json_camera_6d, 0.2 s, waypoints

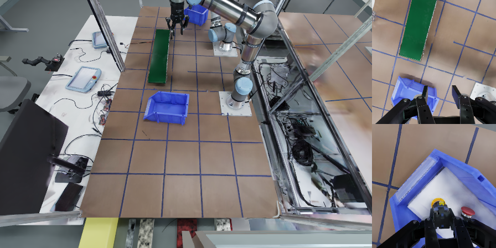R 55 -1425 1786, -3 48 88, 96 -23 16, 29. L -54 -577 941, -4 48 88, 95 -25 18, 50. Camera 1019, 4 -48 -88
{"right": {"position": [0.055, -1.425, 1.786], "rotation": [-0.280, -0.849, 0.449, 0.959, -0.232, 0.161], "gripper": 0.029}, "left": {"position": [-0.054, -0.577, 0.941], "rotation": [-0.310, -0.839, 0.446, 0.950, -0.254, 0.182], "gripper": 0.050}}

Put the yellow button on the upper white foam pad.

{"right": {"position": [0.053, -1.418, 1.796], "rotation": [-0.282, -0.848, 0.448, 0.959, -0.233, 0.162], "gripper": 0.000}, "left": {"position": [-0.054, -0.577, 0.941], "rotation": [-0.309, -0.839, 0.447, 0.950, -0.253, 0.181], "gripper": 0.051}}
